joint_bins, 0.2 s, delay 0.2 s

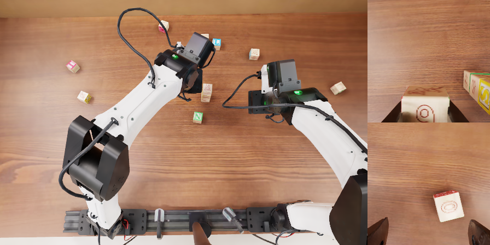R joints 8 89 56 -33 3 5, 352 -211 87, 40 0 -92, 3 -100 2, 64. L joints -33 114 95 -51 -12 -28, 403 31 117, 38 -2 -93, -6 -100 0, 30. Camera 64 30 787, 30 1 -95, -1 -100 -1

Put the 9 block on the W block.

122 129 126 130 123 119 172 119 137 143 118 126 124 39
